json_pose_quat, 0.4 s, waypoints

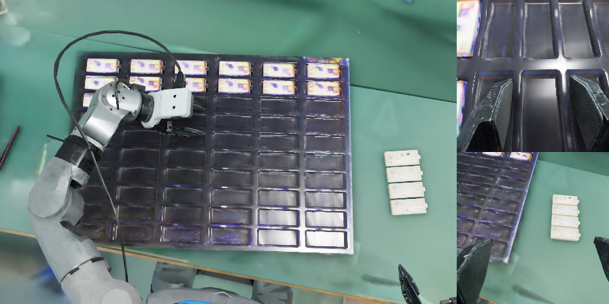R 162 -285 182, 75 30 -60, 36 -93 -1, 82. L 342 105 18, 12 -79 -60, -99 -15 1, 43. Camera 162 12 777, 17 3 -98, 20 -98 0
{"right": {"position": [0.162, -0.285, 0.182], "rotation": [0.086, -0.878, -0.163, -0.441], "gripper": 0.082}, "left": {"position": [0.342, 0.105, 0.018], "rotation": [0.296, 0.678, -0.581, 0.338], "gripper": 0.043}}

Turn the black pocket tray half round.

{"left": {"position": [0.341, 0.107, 0.036], "rotation": [0.292, 0.686, -0.577, 0.334], "gripper": 0.026}}
